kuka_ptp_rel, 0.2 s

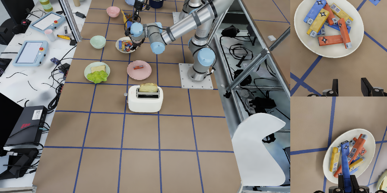R joints 98 -79 120 -153 -63 -171, 527 -47 160, 27 50 -82, -14 87 48, 12. L joints -80 -97 -119 -59 62 61, 487 200 129, 0 -47 -88, -76 -58 30, 38. Camera 456 1138 999, -4 -49 -87, -100 -1 5

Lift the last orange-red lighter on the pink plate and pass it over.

R: PTP_REL {A1 -0.62, A2 -0.59, A3 -0.27, A4 1.58, A5 -1.32, A6 -2.14}
R: GRIP(0.3)
L: PTP_REL {A1 0.19, A2 0.52, A3 -0.36, A4 0.08, A5 1.87, A6 -4.56}
